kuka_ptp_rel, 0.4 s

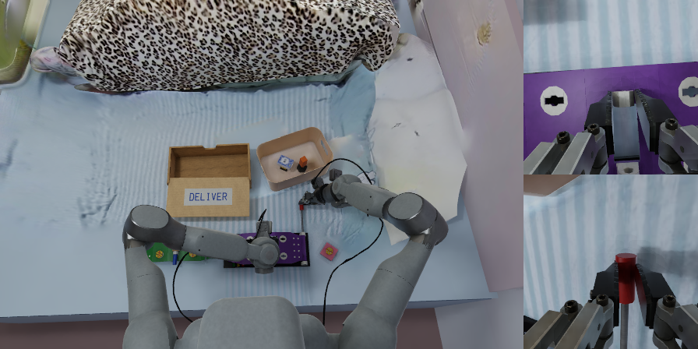R joints 28 54 -115 71 147 -27 -6, 533 -189 28, 11 42 -90, -3 -91 -42, 17. L joints -11 -75 85 -104 -136 -15 -68, 385 -38 59, 34 -4 -94, -2 -100 3, 18. Camera 55 -22 1418, 40 -1 -91, -3 -100 -1

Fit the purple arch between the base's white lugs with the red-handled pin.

R: PTP_REL {A1 0.73, A2 -1.49, A3 -0.52, A4 3.48, A5 -0.39, A6 1.98, A7 0.98}
R: GRIP(0.0)
L: GRIP(0.0)
